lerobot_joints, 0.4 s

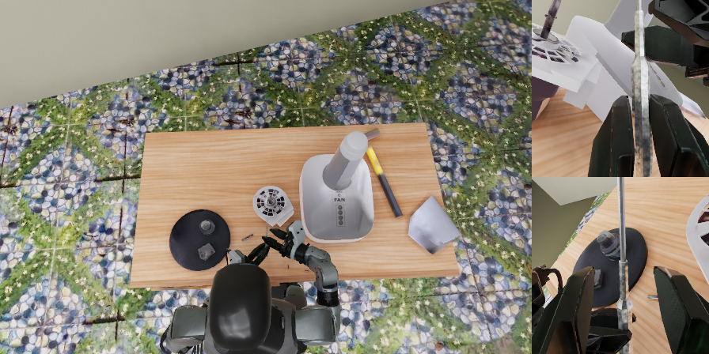R joints -9 -11 -8 -35 32 64 43, 235 -39 174, 48 83 -29, 60 -55 -58, 37. L joints 1 23 -46 0 -38 -29 -14, 204 -29 135, 72 -69 9, -63 -60 50, 12. Camera 66 -42 1169, 34 1 -94, 0 -100 -1
{"right_j1.pos": -8.9, "right_j2.pos": -11.2, "right_j3.pos": -8.0, "right_j4.pos": -34.6, "right_j5.pos": 31.7, "right_j6.pos": 64.2, "right_j7.pos": 42.5, "right_grip.pos": 45, "left_j1.pos": 1.4, "left_j2.pos": 22.8, "left_j3.pos": -45.8, "left_j4.pos": 0.3, "left_j5.pos": -37.6, "left_j6.pos": -29.1, "left_j7.pos": -14.1, "left_grip.pos": 15}

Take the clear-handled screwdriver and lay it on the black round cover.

{"right_j1.pos": -7.8, "right_j2.pos": -17.3, "right_j3.pos": -9.6, "right_j4.pos": -27.0, "right_j5.pos": 24.7, "right_j6.pos": 44.6, "right_j7.pos": 50.3, "right_grip.pos": 46, "left_j1.pos": 3.8, "left_j2.pos": 35.5, "left_j3.pos": -42.5, "left_j4.pos": -13.2, "left_j5.pos": -41.8, "left_j6.pos": -19.8, "left_j7.pos": -7.2, "left_grip.pos": 0}
